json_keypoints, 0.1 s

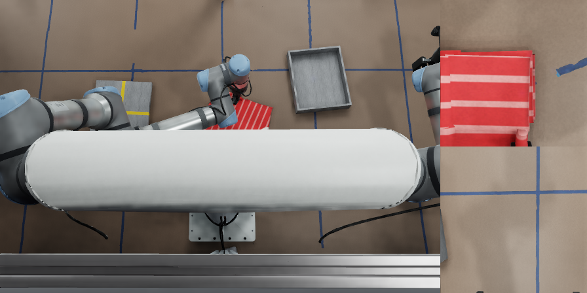R 456 -765 250, -6 2 -100, -2 -100 -2, 89. L 465 -70 21, 0 -1 -100, 93 -36 0, 12. Camera -155 -6 1602, 25 1 -97, -1 -100 -1
{"right": {"points": [463.1, -766.8, 369.8, 457.1, -710.3, 251.0, 454.5, -818.8, 249.1]}, "left": {"points": [465.2, -69.2, 141.3, 479.9, -75.7, 21.3, 450.0, -64.2, 21.3]}}

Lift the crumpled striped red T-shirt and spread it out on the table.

{"left": {"points": [465.6, -69.0, 142.4, 474.6, -73.1, 22.4, 456.0, -66.0, 22.4]}}
